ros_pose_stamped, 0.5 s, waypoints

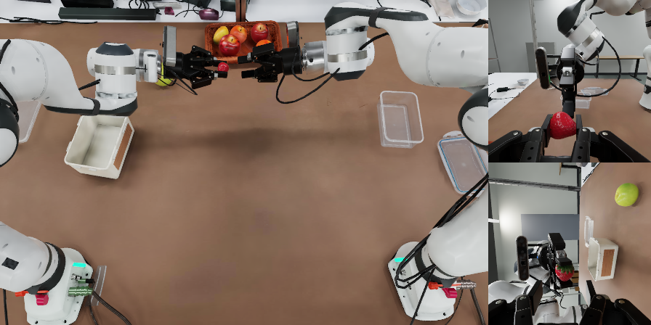R 512 -10 319, -1 99 -16, 0 -16 -99, 60. L 512 47 311, 4 -98 -17, -100 -4 0, 33. Camera -156 -3 1145, 41 -1 -91, -1 -100 0
right_pose: {position: {x: 0.5122, y: -0.0099, z: 0.3188}, orientation: {x: -0.761, y: -0.004, z: 0.005, w: 0.648}}
right_gripper: {position: 0.0597}
left_pose: {position: {x: 0.5125, y: 0.0472, z: 0.3115}, orientation: {x: 0.554, y: -0.529, z: 0.464, w: 0.445}}
left_gripper: {position: 0.0331}

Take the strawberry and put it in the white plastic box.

right_pose: {position: {x: 0.5036, y: -0.0597, z: 0.3308}, orientation: {x: -0.769, y: -0.015, z: 0.012, w: 0.640}}
right_gripper: {position: 0.0598}
left_pose: {position: {x: 0.4836, y: 0.1375, z: 0.3015}, orientation: {x: 0.593, y: -0.607, z: 0.379, w: 0.369}}
left_gripper: {position: 0.0000}
